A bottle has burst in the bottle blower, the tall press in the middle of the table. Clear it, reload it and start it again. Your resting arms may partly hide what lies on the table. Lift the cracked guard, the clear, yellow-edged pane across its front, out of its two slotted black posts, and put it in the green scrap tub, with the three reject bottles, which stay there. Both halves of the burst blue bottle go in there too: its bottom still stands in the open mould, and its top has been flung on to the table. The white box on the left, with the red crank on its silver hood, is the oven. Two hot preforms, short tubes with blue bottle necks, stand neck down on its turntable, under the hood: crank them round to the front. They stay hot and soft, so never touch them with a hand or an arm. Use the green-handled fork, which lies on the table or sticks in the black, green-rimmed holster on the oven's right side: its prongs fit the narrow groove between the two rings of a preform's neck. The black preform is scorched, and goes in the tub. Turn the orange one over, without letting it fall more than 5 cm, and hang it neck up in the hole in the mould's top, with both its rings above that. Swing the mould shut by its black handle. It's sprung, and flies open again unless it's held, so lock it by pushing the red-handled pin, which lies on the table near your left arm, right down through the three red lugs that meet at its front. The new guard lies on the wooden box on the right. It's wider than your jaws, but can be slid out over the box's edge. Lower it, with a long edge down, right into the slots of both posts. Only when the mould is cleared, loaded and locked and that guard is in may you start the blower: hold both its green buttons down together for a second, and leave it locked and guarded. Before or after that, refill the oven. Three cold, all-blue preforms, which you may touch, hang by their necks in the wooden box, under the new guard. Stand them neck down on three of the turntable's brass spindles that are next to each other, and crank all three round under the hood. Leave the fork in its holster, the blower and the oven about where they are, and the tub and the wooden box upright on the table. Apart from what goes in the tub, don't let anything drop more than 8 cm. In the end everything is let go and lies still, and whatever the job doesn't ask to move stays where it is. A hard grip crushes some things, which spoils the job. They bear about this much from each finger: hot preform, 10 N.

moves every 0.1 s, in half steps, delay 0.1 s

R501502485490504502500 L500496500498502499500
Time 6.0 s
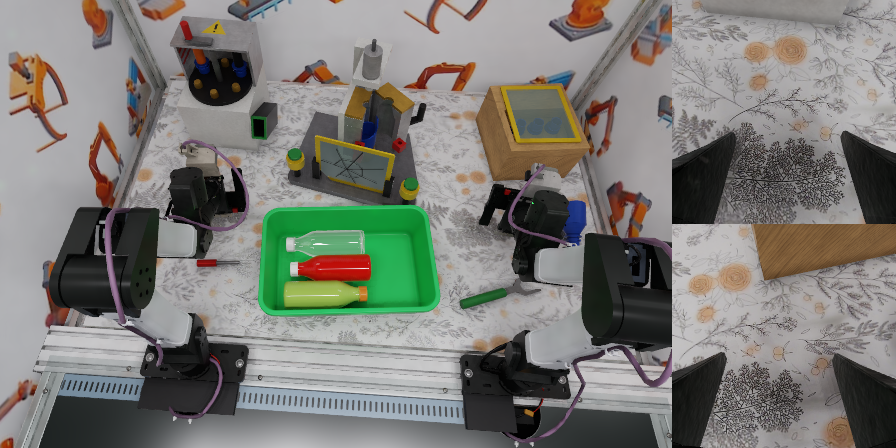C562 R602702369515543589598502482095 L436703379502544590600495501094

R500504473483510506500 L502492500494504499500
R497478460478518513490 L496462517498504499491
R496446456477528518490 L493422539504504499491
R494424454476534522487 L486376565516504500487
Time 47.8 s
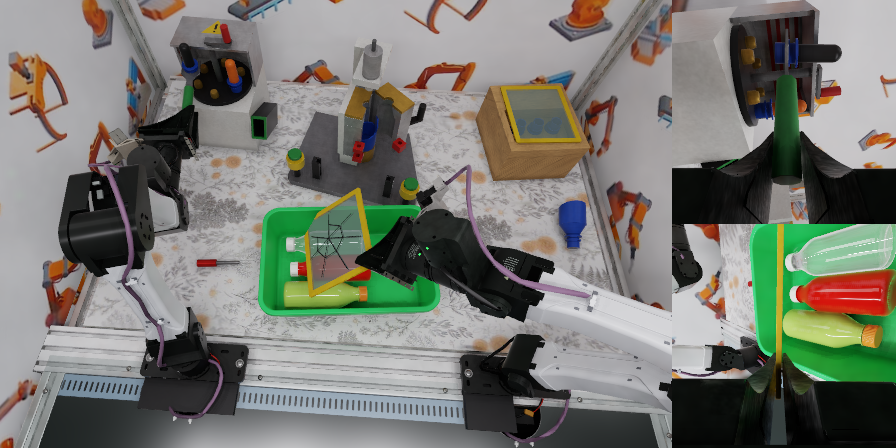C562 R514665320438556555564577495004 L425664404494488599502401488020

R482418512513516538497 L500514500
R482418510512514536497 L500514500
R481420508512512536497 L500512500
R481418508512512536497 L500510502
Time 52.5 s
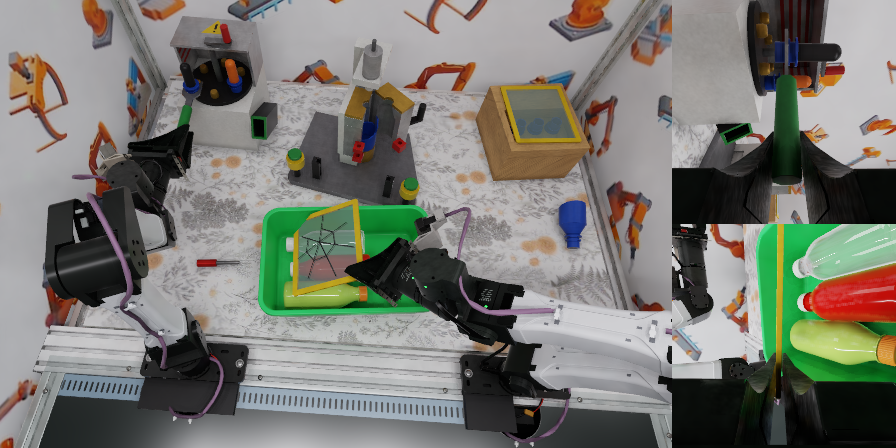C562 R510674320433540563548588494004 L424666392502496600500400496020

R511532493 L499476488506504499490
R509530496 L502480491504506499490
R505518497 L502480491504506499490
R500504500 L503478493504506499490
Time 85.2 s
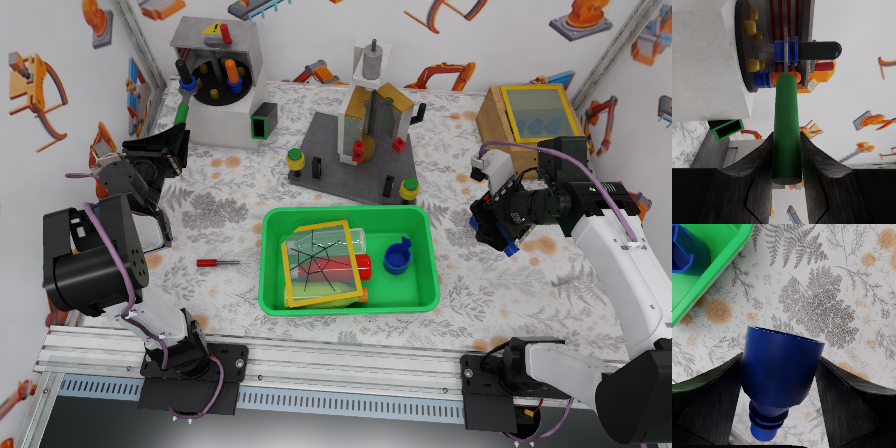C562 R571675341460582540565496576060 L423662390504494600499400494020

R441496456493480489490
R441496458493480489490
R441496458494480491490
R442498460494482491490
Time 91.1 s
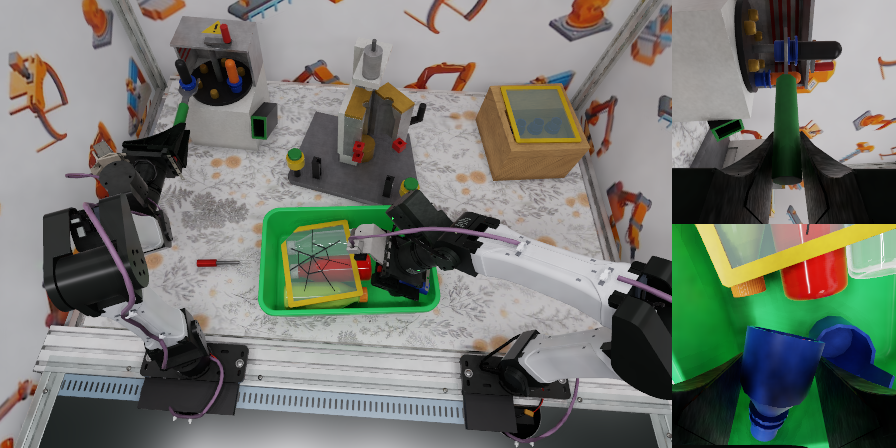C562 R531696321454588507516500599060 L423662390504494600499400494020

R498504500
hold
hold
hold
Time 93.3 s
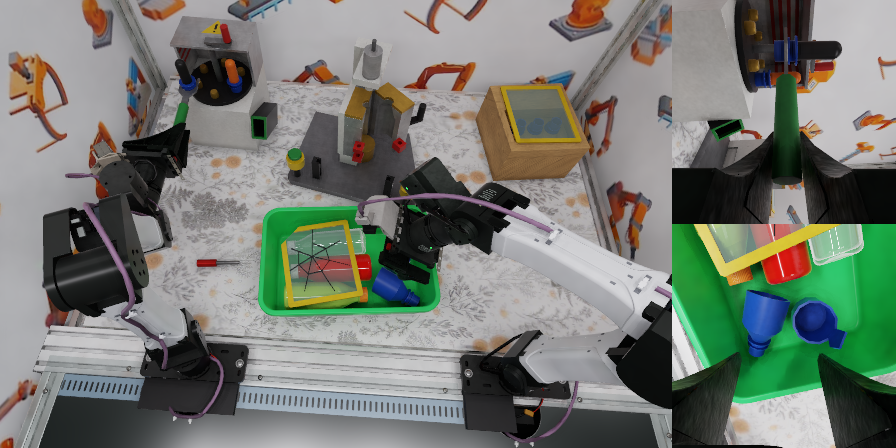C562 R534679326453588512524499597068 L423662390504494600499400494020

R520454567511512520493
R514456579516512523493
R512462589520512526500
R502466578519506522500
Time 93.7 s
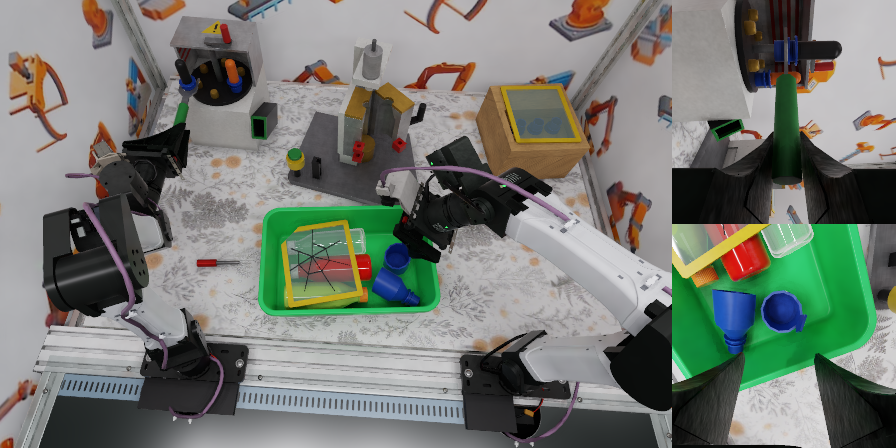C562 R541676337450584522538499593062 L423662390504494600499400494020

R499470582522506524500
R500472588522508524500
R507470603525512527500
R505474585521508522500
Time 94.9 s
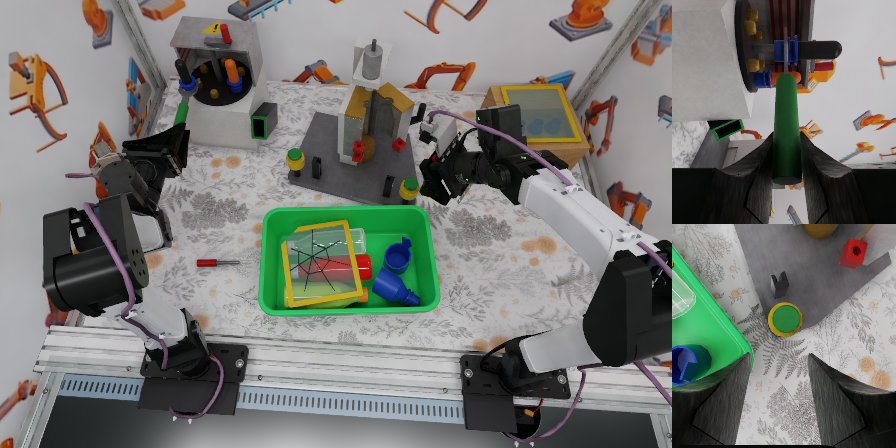C562 R550675369442566548560495580050 L423662390504494600499400494020

R507454591526512523500
R508448597528514524500
R516450613529516526500
R515448601528514522500
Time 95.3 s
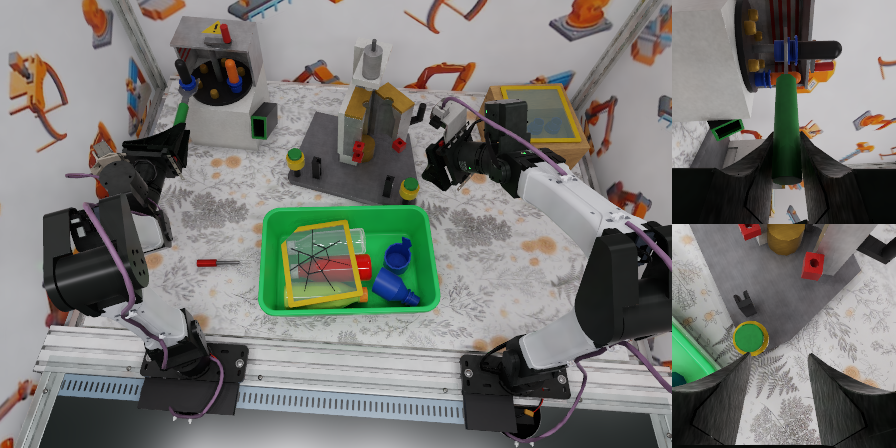C562 R552676379442559557568496573050 L423662390504494600499400494020

R515442599530514522492
R511438594530514522492
R513440593527514520495
R513446585525512519500
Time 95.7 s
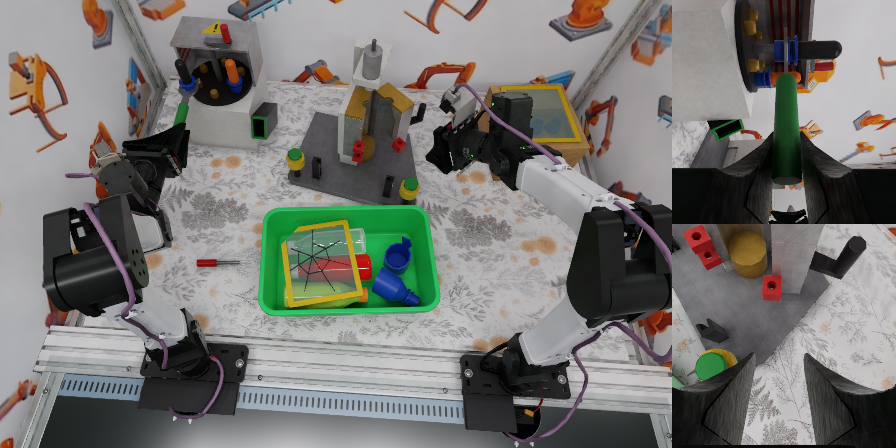C562 R555676390443551565575498567042 L423662390504494600499400494020

R513448575524510517500
R510448561524508513500
R511450555521506512500
R510450551519506510500
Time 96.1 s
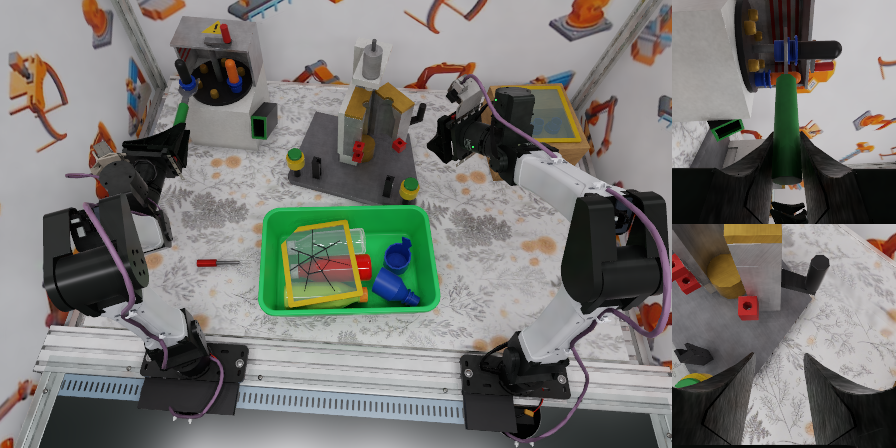C562 R557675397445545570579500562042 L423662390504494600499400494020

R512454553518506508500
R512458551516506509500
R513460548516506509500
R515460548516506509500
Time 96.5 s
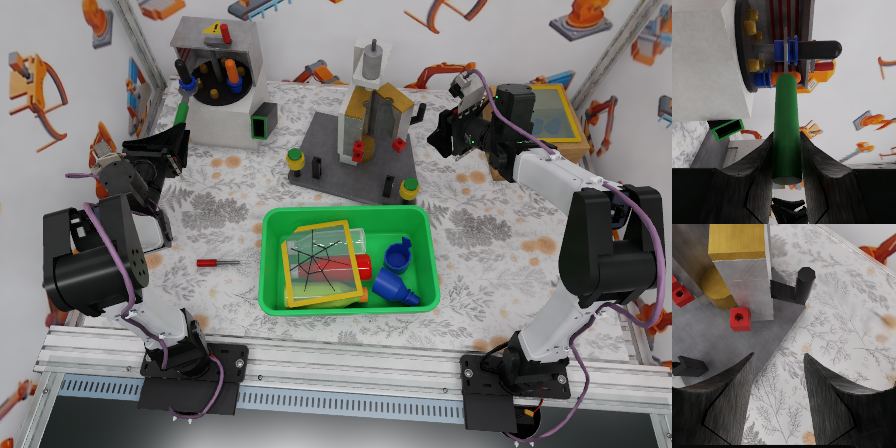C562 R557675400445542572580502560042 L423662390504494600499400494020

R514458544516504507500
R511456539517504504500
R508456533517502504500
R507458529517502502500
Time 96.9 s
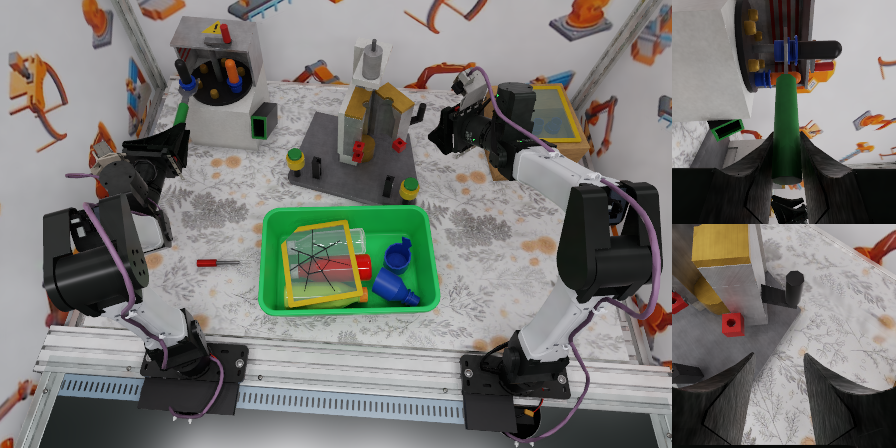C562 R558675403446541573581503558042 L423662390504494600499400494020

R507460529515502503500
R508462527515500503500
R508466525513500501500
R506478517509500502500
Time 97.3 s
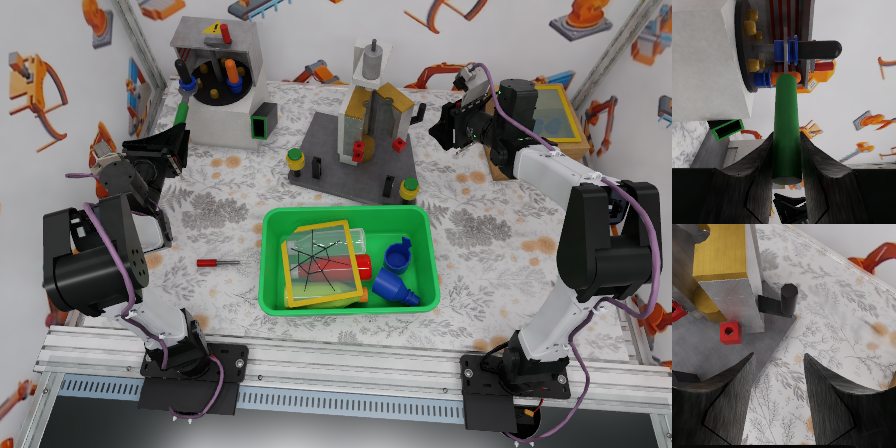C562 R559671405446537576582501558042 L423662390504494600499400494020

R499490506
R496500499
R495504497
R498504499
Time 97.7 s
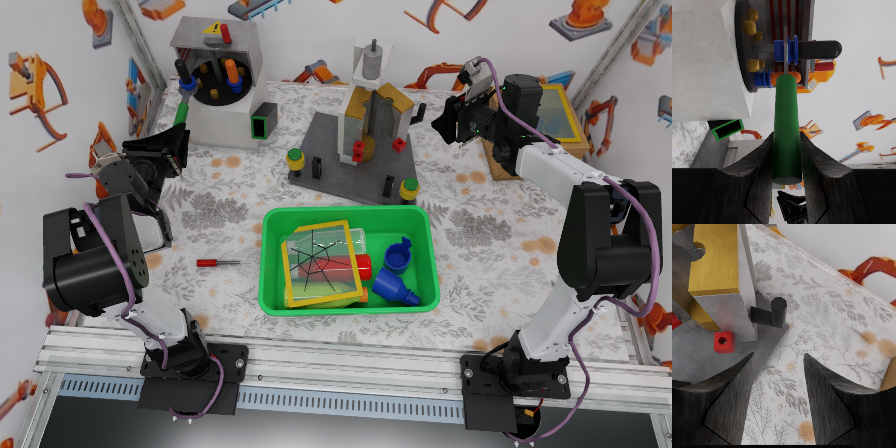C562 R559670407446535577582500558042 L423662390504494600499400494020

R498502499
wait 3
L513488485506504501490
L524476472511508502490
L539470448510508500490
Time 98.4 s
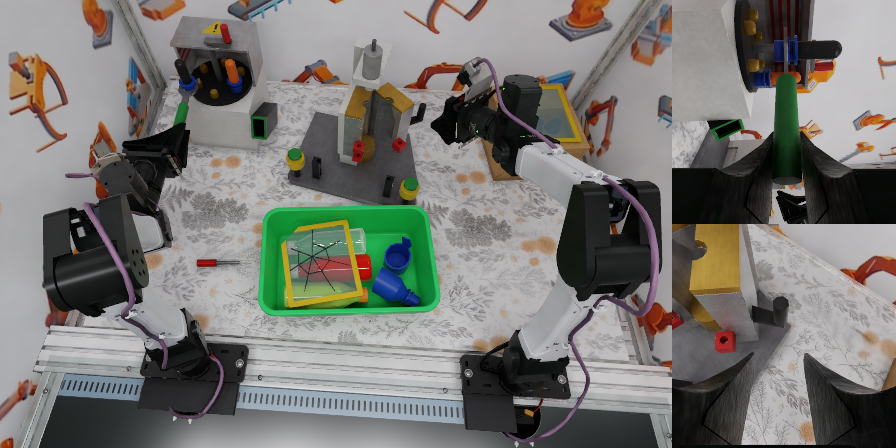C562 R559670406445535576581501558042 L424663390504494600499400494020

L554462430510510498490
L549460437510508498490
L561478445503510495490
L569506451492510494490
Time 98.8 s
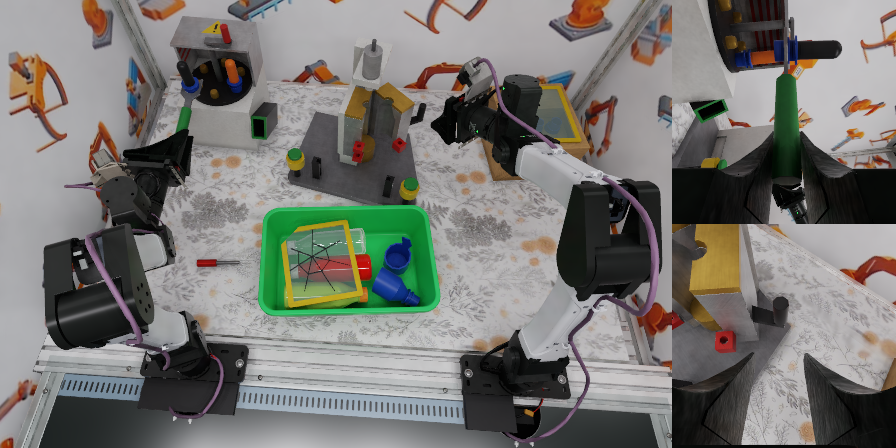C562 R559670407445535576581501558042 L429656380507487599500401487020

L569524453486508493490
L566526456484504493490
L560528459483500496490
L560534459481500496490
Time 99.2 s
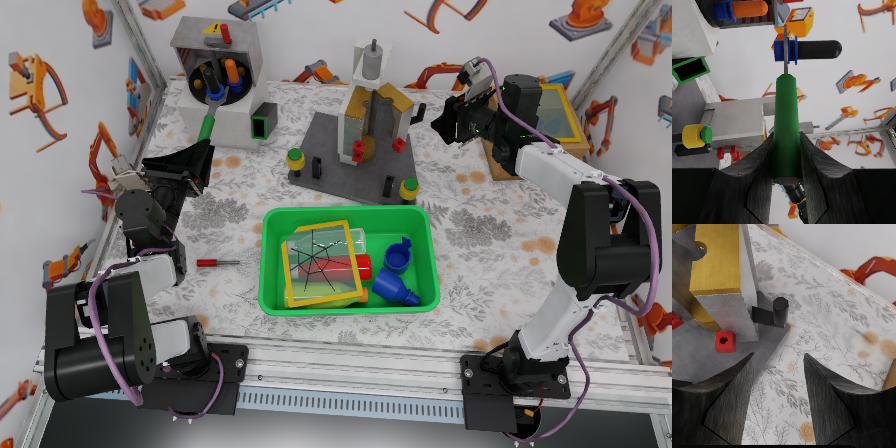C562 R559670407445535576581500558042 L442654372515487598497401487020

L561532461484500500490
L559532462486500501490
L559530464486500503490
L537528475489496505490
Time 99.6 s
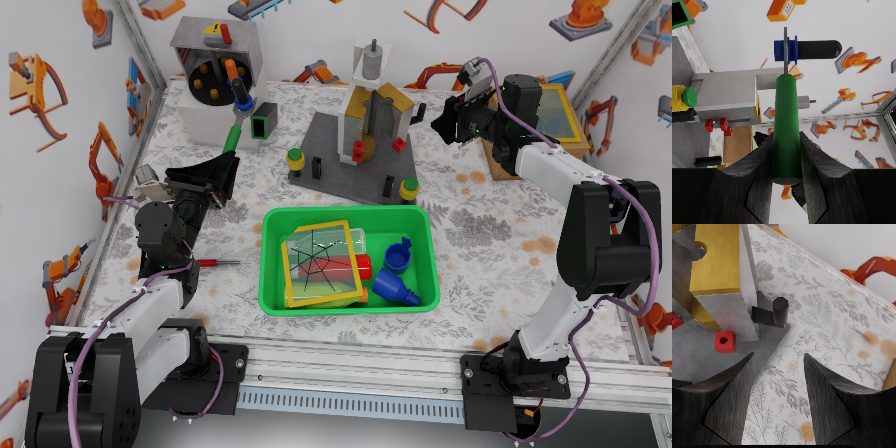C562 R559670407445535576581500558042 L456653364522487597494401488020

L537524475489496507490
L543524474491498506490
L559522464491502506490
L545520471493500506490
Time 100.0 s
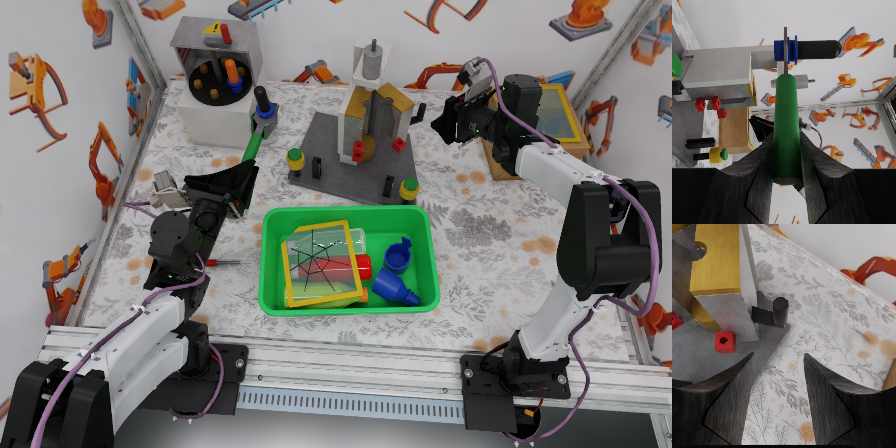C562 R559670407445535576581500558042 L466651359527487595493401489020

L539524475492498508490
L543526474490496509490
L558526466490500510490
L539522475492498510490
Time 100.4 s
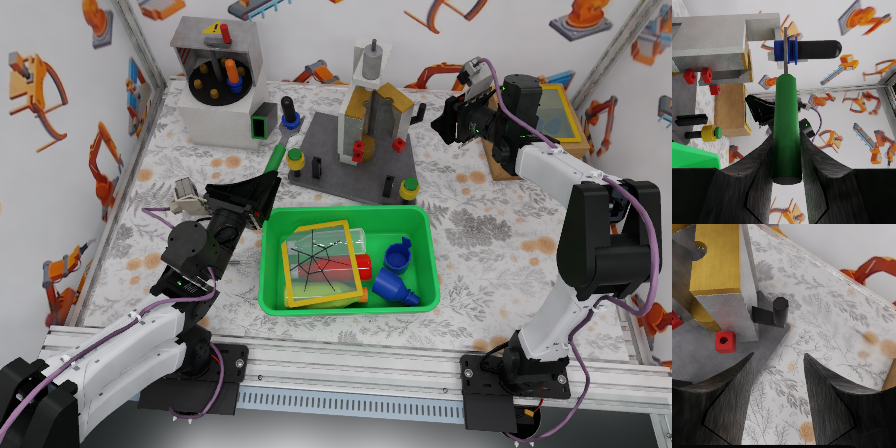C562 R559670407445535576581501558042 L479651351535489593493401491020

L530522477492500510490
L535522473493504512490
L554520459493514512490
L561524445491526514490
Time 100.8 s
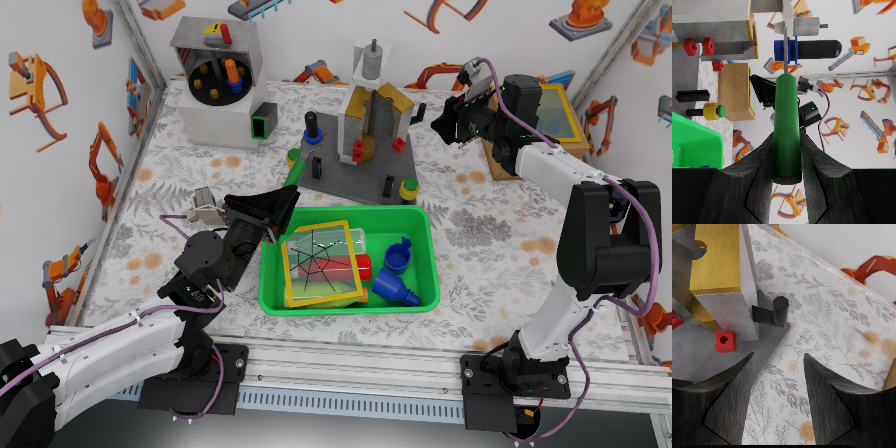C562 R559670406445535576581501558042 L486653346540492591494400494020

L552528443489530515490
L530522460491522512490
L523526458489526515490
L523536449485534516490
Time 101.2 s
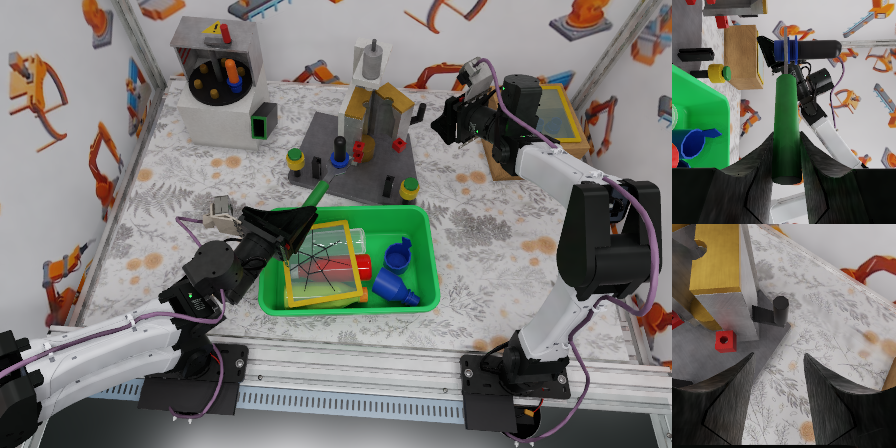C562 R559670406445535576581501558042 L492657338552498585499400498020

L528548434480544519490
L530556427476552522490
L533570421473554525490
L531576421471556525490
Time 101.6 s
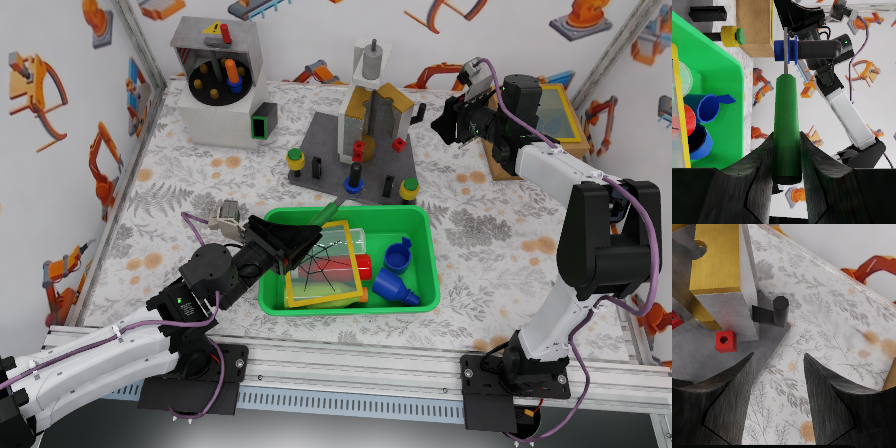C562 R559670406445535576581501558042 L495662330566507575505400504020

L525582439471542525490
L515586458471530525490
L507576478470514531490
L498572490466506541490
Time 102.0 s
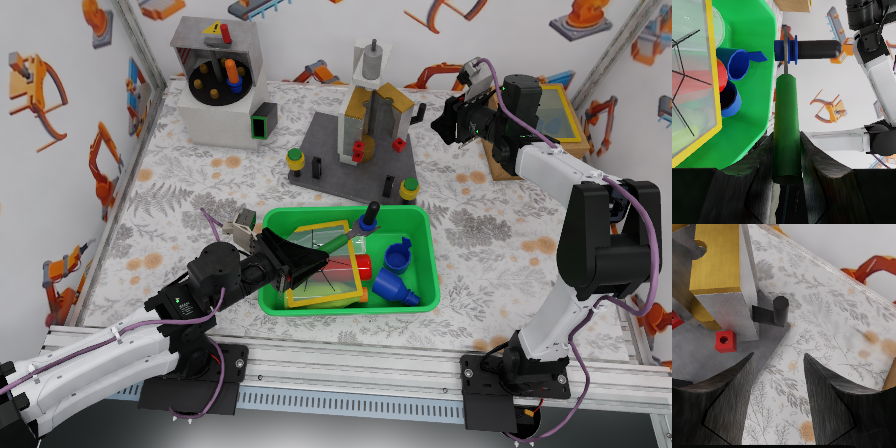C562 R559670406445535576581501558042 L498672322577523560517403515020

L497542497467502543490
L502502500472502537490
L507476503477502532490
L507476503477502532490
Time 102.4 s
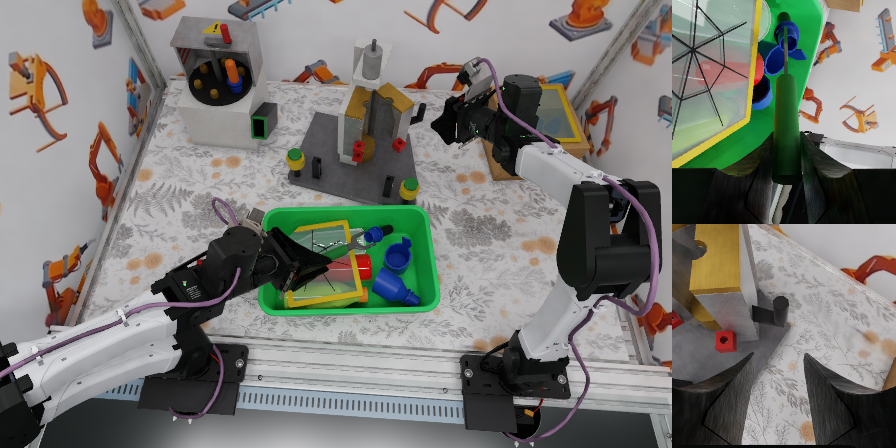C562 R559670406445535576581501558042 L499676323572544554534410529020

L506484501479502525490
L508486498484504520490
L500502492487504515490
L495506489491504512490
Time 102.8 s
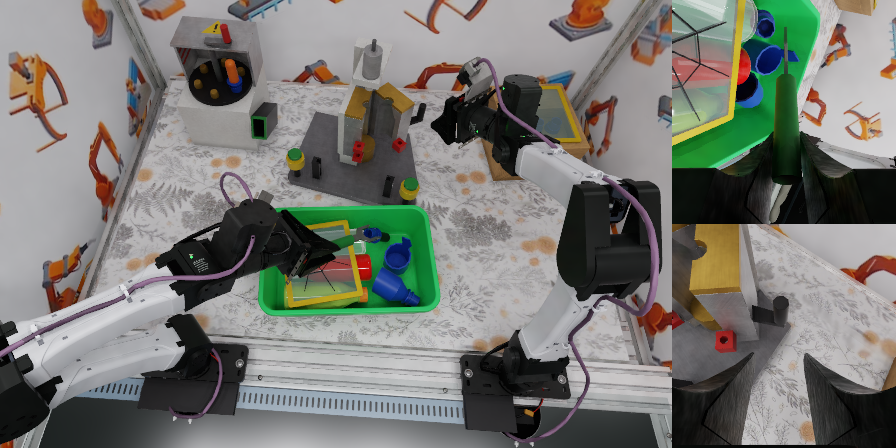C562 R559670406445535576581501558042 L502670326568553551541415534020

L495512487492502510490
L495512489494502510490
L496510491496502507490
L498508490496502507490
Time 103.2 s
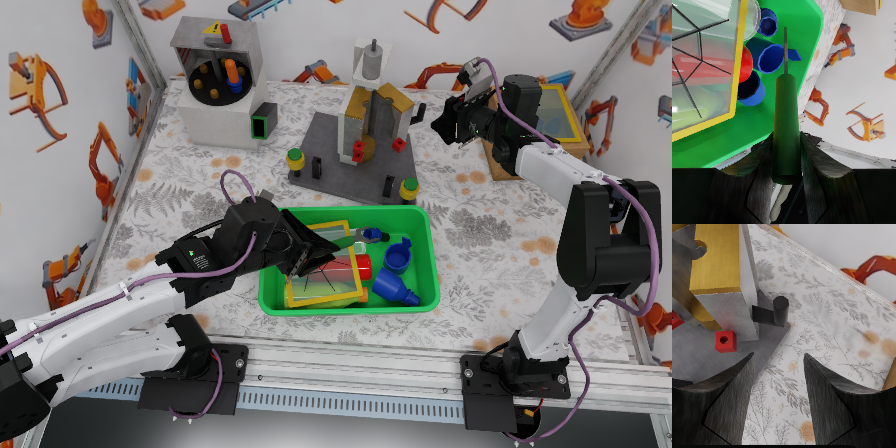C562 R559670406445535576581501558042 L502670325567555550542417536020

L498506492496502507490
L499504496
hold
hold
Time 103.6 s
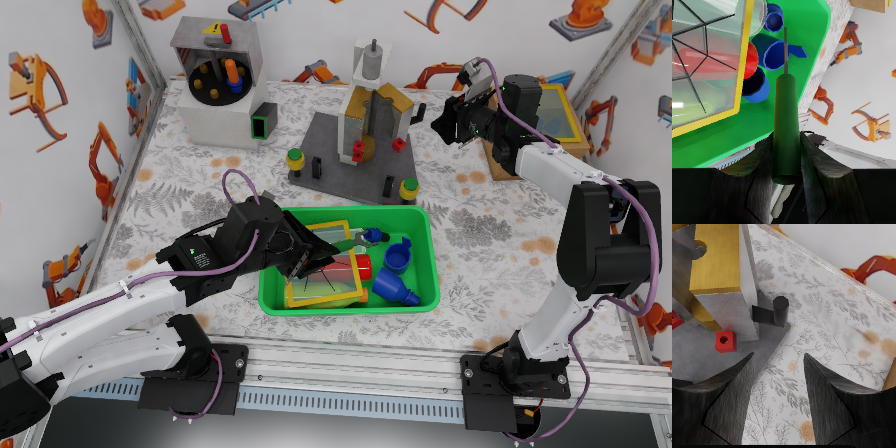C562 R559670406445535576581501558042 L502671324566558548545419537020

hold
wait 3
L494486510509494494490
L490474519514490489490
L477454526524482480490
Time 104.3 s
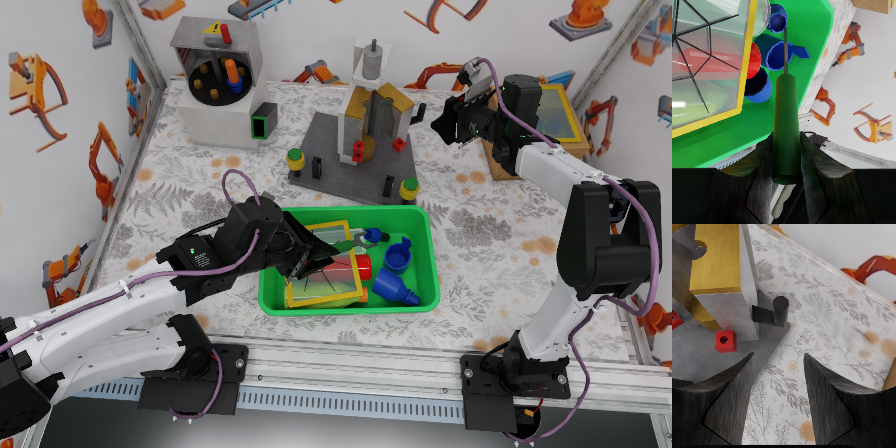C562 R559670406445535576581501558042 L502671324565558548545419537020

L466438532531476472490
L455436535534472468490
L449442538531468466490
L449450547531464466490
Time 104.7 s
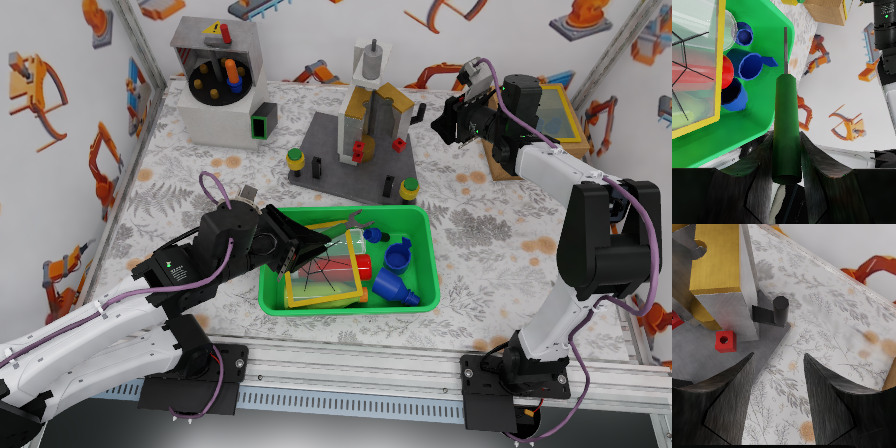C562 R559670406445535576581501558042 L497661327567543561532410528020

L451450552532460468490
L453456564530454470490
L453458572528450471490
L456470578525448476490
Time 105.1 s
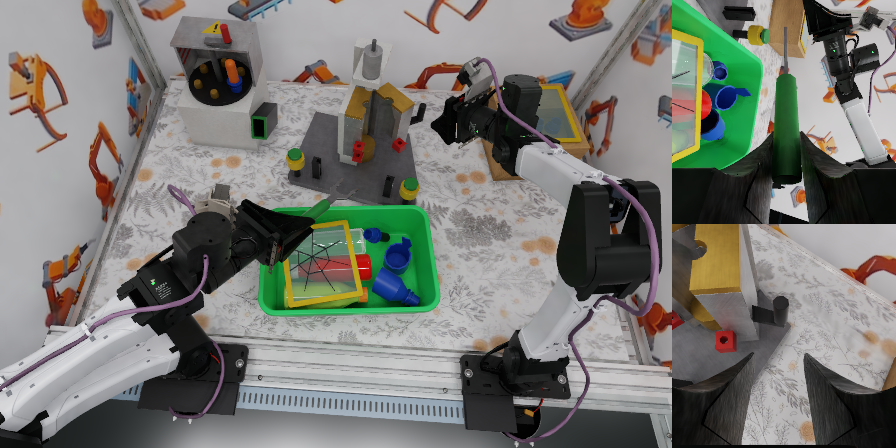C562 R559670406445535576581501558042 L491655333559525576517403518020

L459478579524448478490
L459486581520446481490
L460490583520444481490
L455486582522442481490
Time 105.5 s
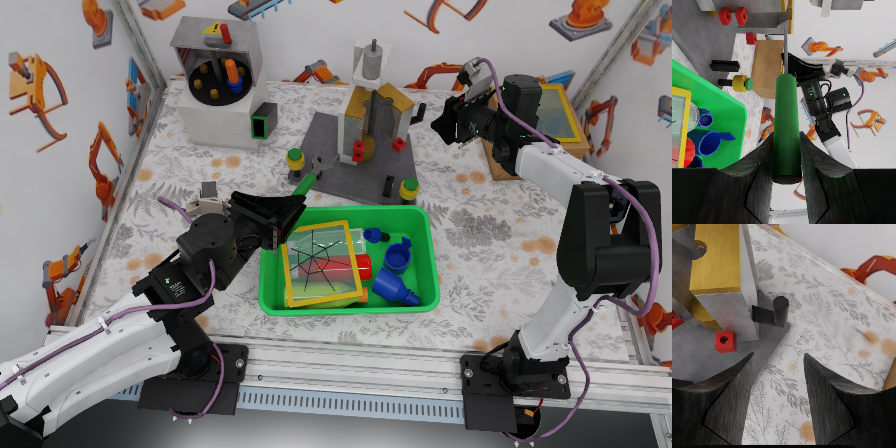C562 R559670406445535576581501558042 L487654344542515590509401512020

L453480581524442478490
L452480577524442478490
L450482575524440480490
L449492573521440483490
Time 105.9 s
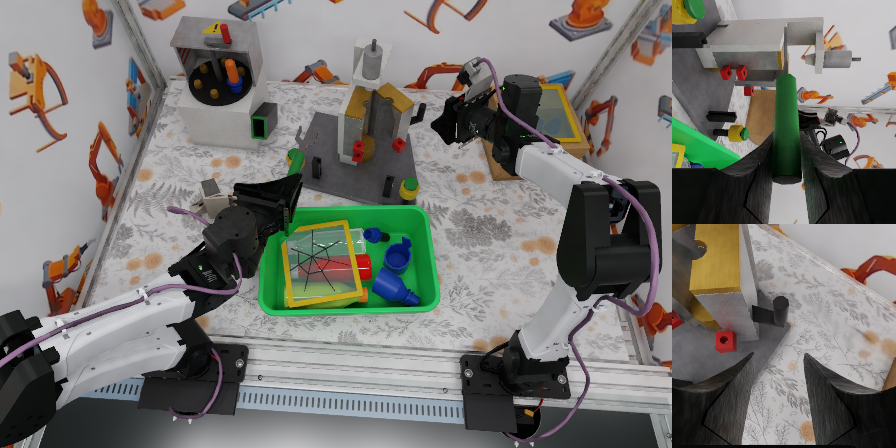C562 R559670406445535576581501558042 L484657357518510598506401509020

L449492571519440483490
L449488571519440483490
L449480573519440483490
L447478574519438483490
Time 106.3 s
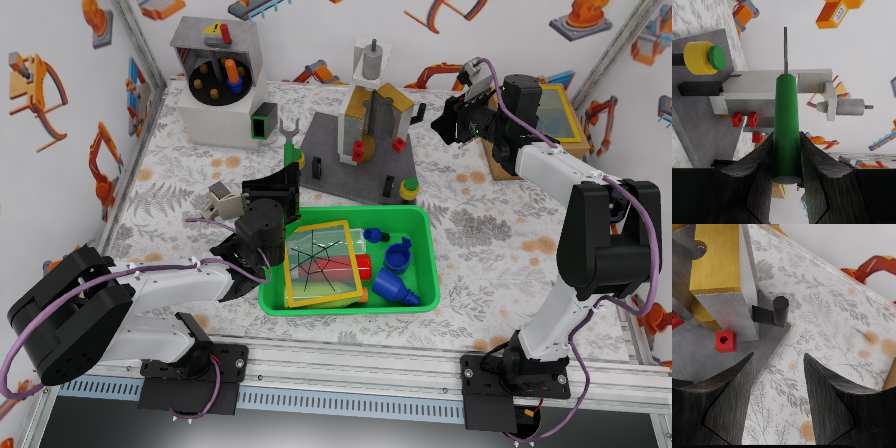C562 R559670406445535576581501558042 L481663368492507599506400508020

L444484570517436486490
L443492564517438486490
L440500559516442488490
L447508555510458491490
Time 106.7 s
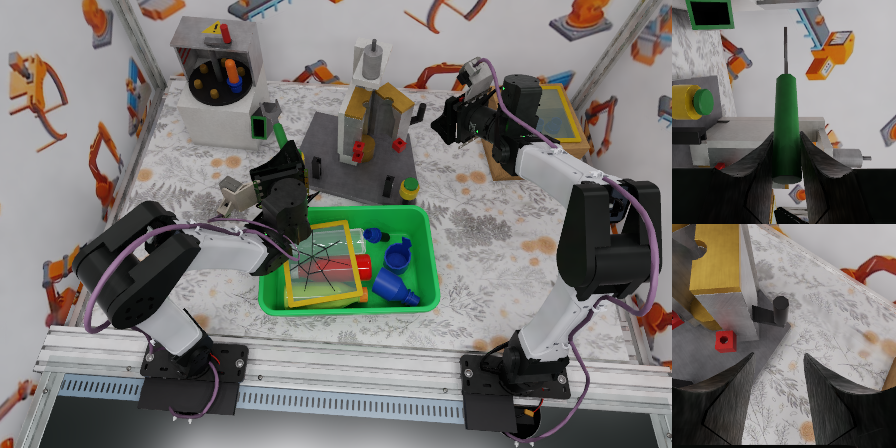C562 R559670406445535576581501558042 L478663380466502594501400502020

L458510549507474494490
L469508536505486497490
L474512529504492499490
L477518524
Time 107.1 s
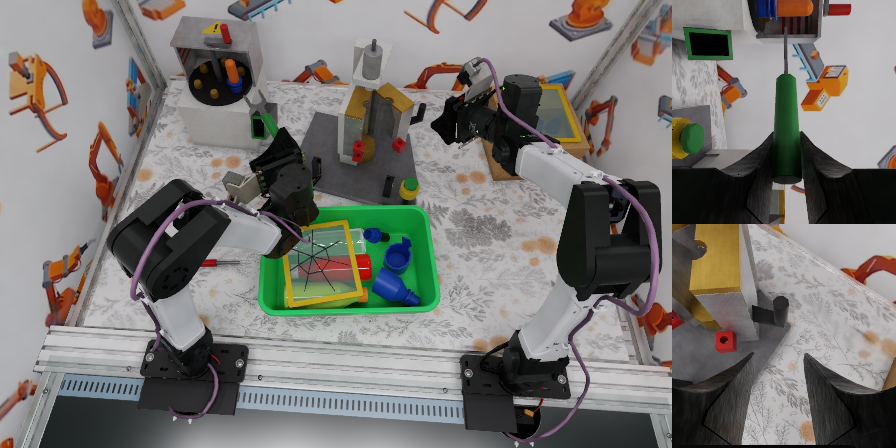C562 R559670406445535576581501558042 L473664389453499588498400498020

L477518524
L478516521499498502490
L486512520
L490512517
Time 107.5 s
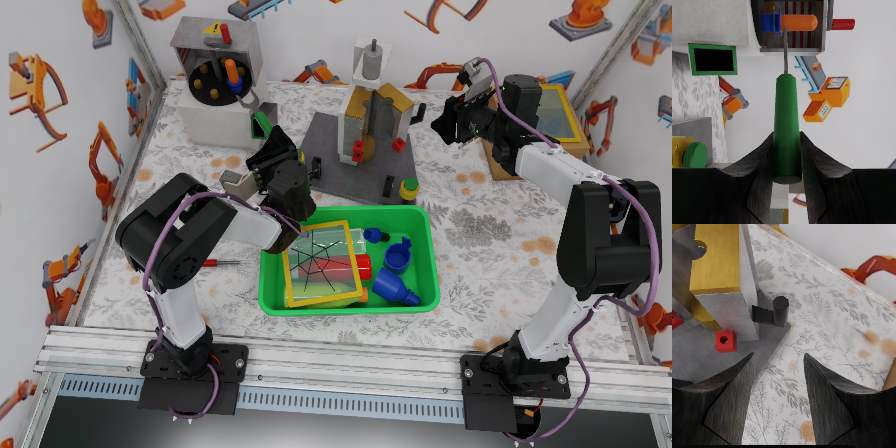C562 R559670406445535576581501558042 L469666391450499586498400498020

L490518517497502503490
L488522517
L490520517
L493518512
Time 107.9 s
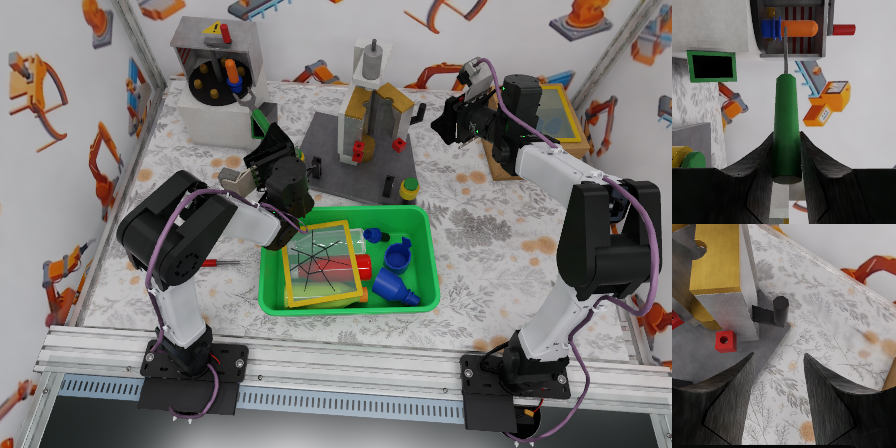C562 R559670406445535576581501558042 L468666393449499586498400498020

L496516509
L497514507
L497514507
L497514507
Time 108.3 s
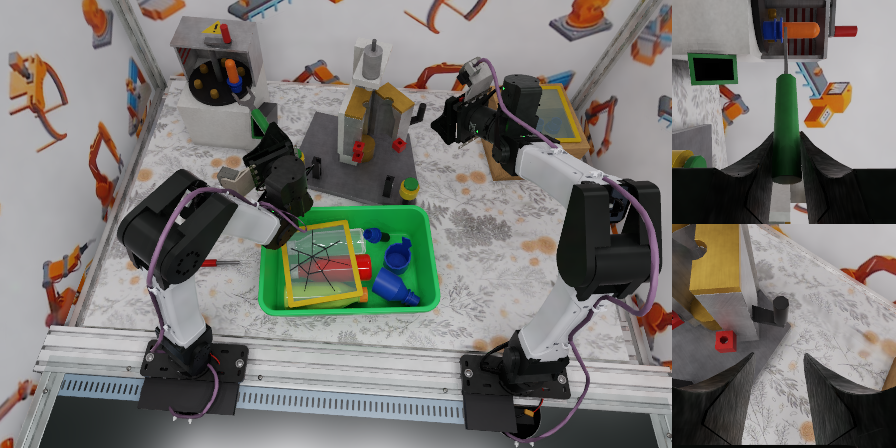C562 R559670406445535576581501558042 L468667393449499586498400498020

L497514507
L497514505
L500510502
L500506500
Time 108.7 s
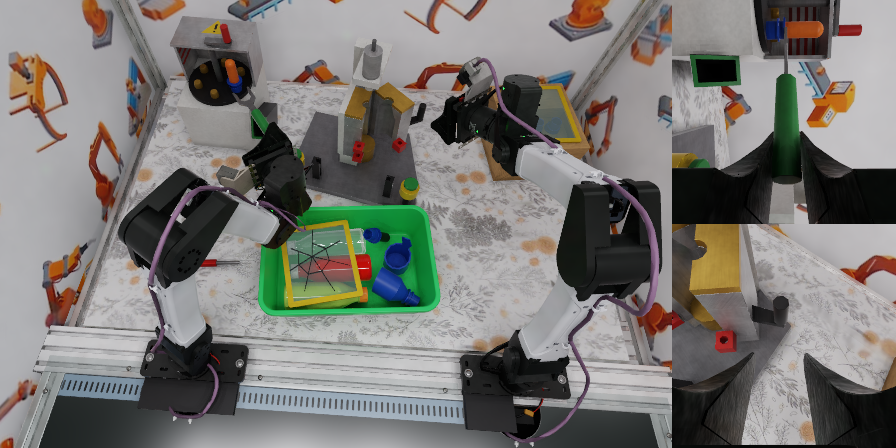C562 R559670406445535576581501558042 L467668394450500587499400499020

L500504498
L498504499
L497504497
L497504497
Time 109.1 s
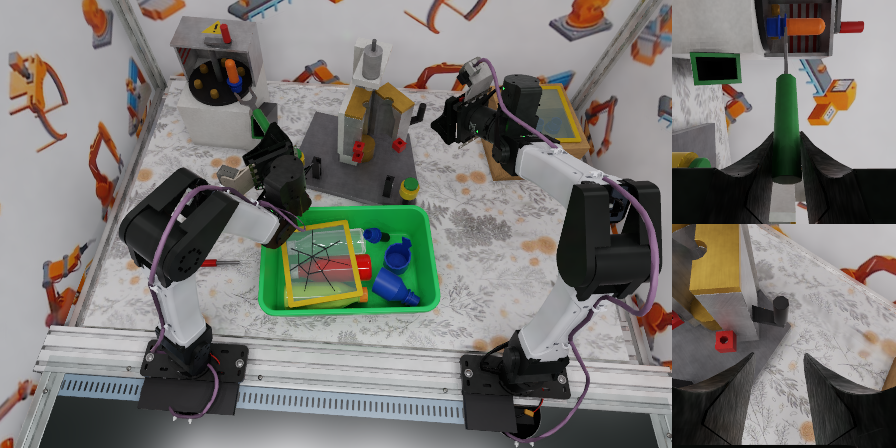C562 R559670406445535576581501558042 L468668394451500587499400499020

L497504497
L497504497
L497504497
L497504497
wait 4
L500502502
L501502506500502500490
L498504511
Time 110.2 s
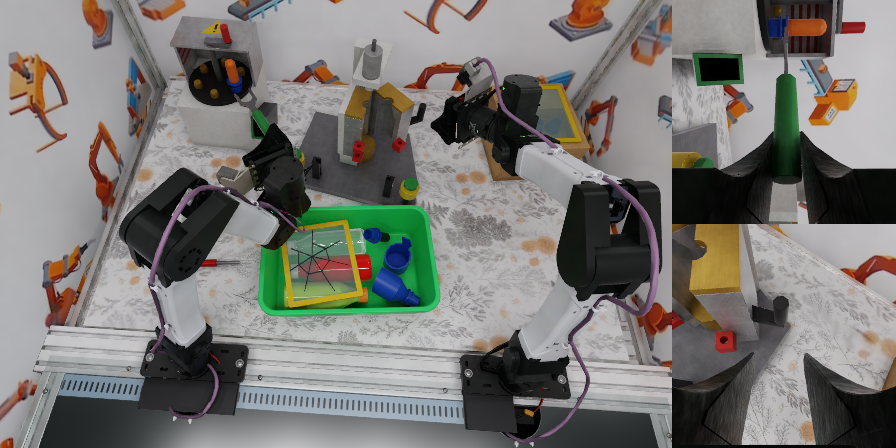C562 R559670406445535576581501558042 L467669394451500587499400500020

L495502515
L494500520
L497496521
L503490520
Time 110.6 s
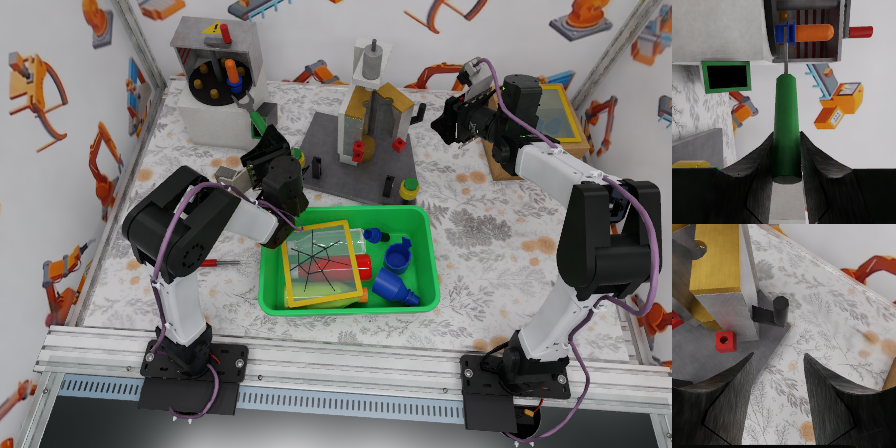C562 R559670406445535576581501558042 L465671396450501586500400501020

L503486520503504497490
L501482522505504497490
L501482522505502497490
L503480520505500497490
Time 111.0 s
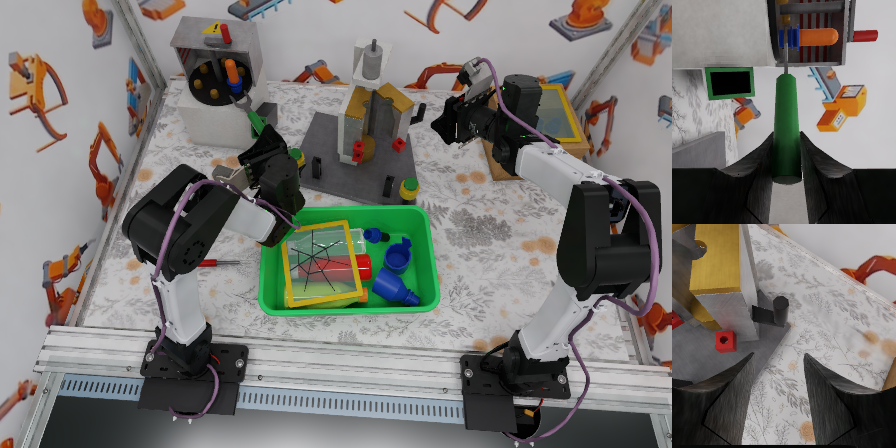C562 R559670406445535576581501558042 L464672397450501586501400502020

L504476516507500496490
L505476513507500496490
L505476513505500497490
L507478513505502497490
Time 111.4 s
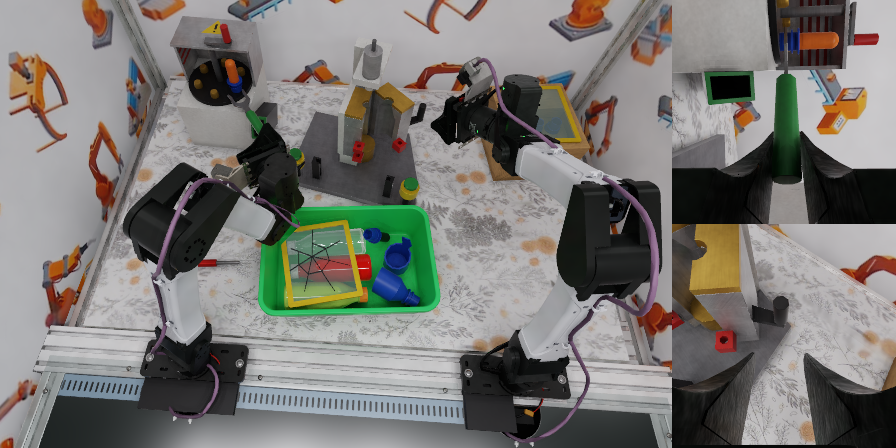C562 R559670406445535576581501558042 L463672397449501586501400502020

L507478513505502497490
L507478513505502497490
L507478513505502497490
L507482511
L505490505
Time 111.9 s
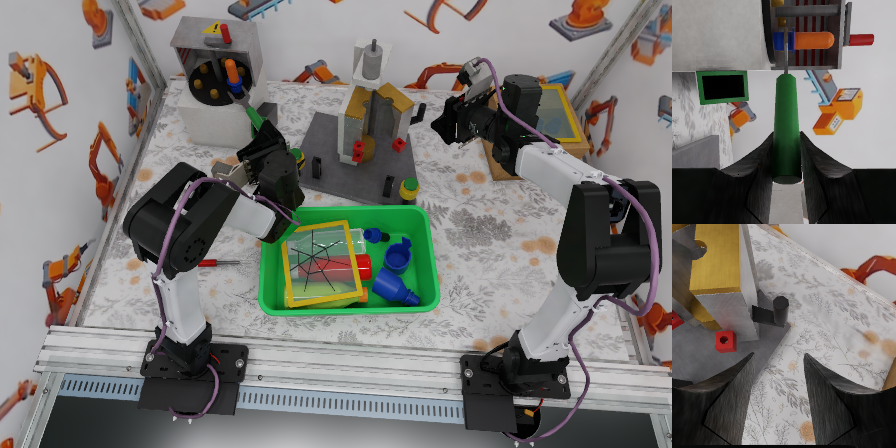C562 R559670406445535576581501558042 L463670399449500586499400500020

L502496501
hold
hold
hold
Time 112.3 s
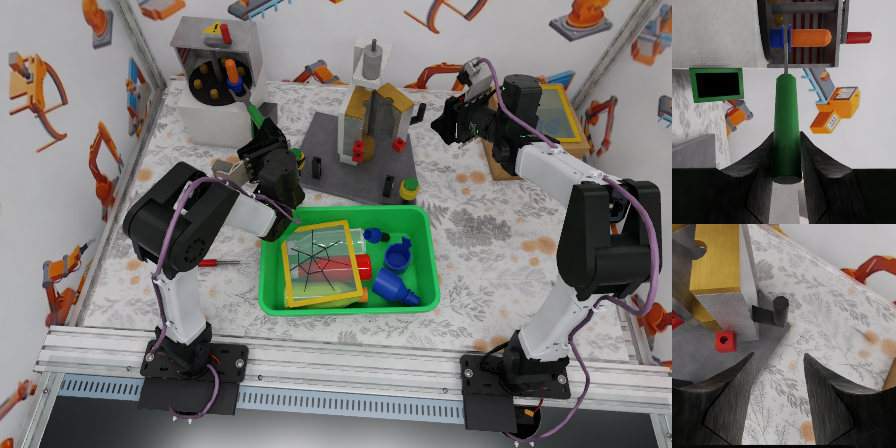C562 R559670406445535576581501558042 L464670399450500587499400499020

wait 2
L500496500
L500496500
hold
L500496500
L500496500
L500494500
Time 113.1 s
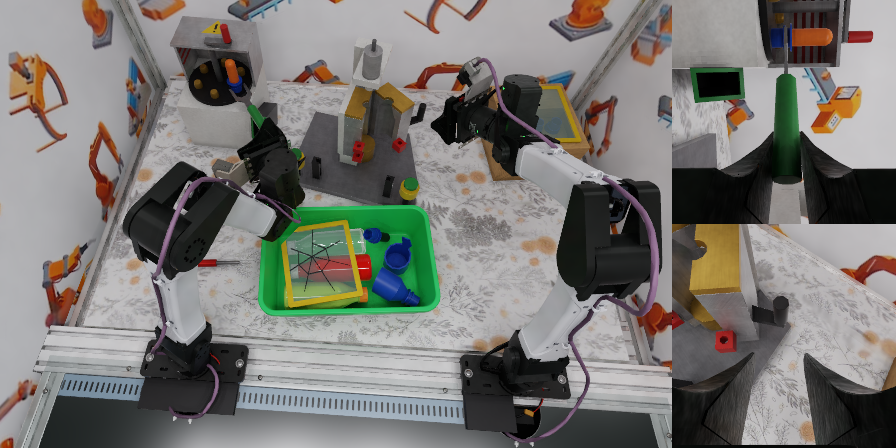C562 R559670406445535576581501558042 L464670399450500587499400500020

L500494498
L500494498
L498494499
L500494498
L500494498
L498496499
L500496498
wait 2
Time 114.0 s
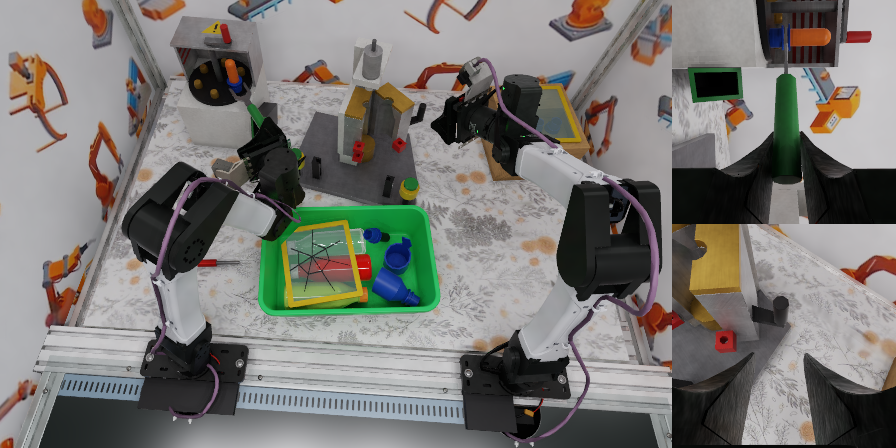C562 R559670406445535576581501558042 L464669399450500587499400499020

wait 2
L500500502
L503500503500504500490
L501500506
L500500508
L496500509500506500490
L496500511
